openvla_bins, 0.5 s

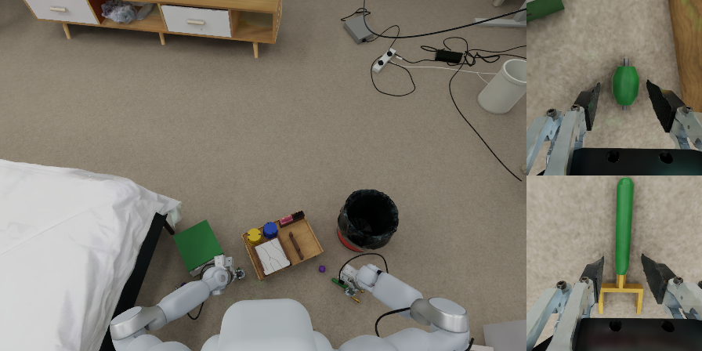R 398 530 1473, -6 46 89, 54 -73 41, 45. L -120 476 1509, 24 22 94, 96 -21 -19, 55. Camera 1562, -1 -50 -87

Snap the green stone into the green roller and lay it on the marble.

127 130 129 128 128 128 0 128 128 128 128 129 129 36
